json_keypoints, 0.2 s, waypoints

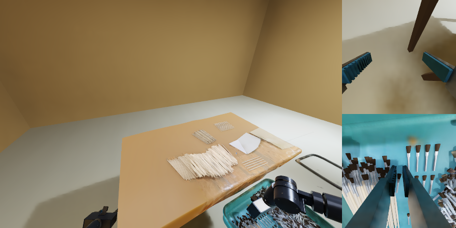R 458 -451 -218, 8 3 -100, 33 -94 0, 11. L 578 416 -420, 74 -1 -67, -2 -100 -1, 92. Base. Camera 141 -1 542, 90 0 -44, 0 -100 0
{"right": {"points": [448.3, -455.4, -98.1, 453.0, -436.8, -217.6, 463.2, -465.8, -217.7]}, "left": {"points": [488.5, 416.5, -339.4, 576.9, 359.7, -419.8, 578.6, 471.4, -419.2]}, "base": [0.0, 0.0, 0.000]}

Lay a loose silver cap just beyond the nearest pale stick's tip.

{"right": {"points": [448.5, -455.5, -99.4, 453.5, -437.5, -218.9, 463.2, -465.3, -219.0]}, "left": {"points": [488.5, 416.4, -339.6, 577.0, 359.7, -420.0, 578.7, 471.3, -419.3]}, "base": [0.0, 0.1, 0.000]}
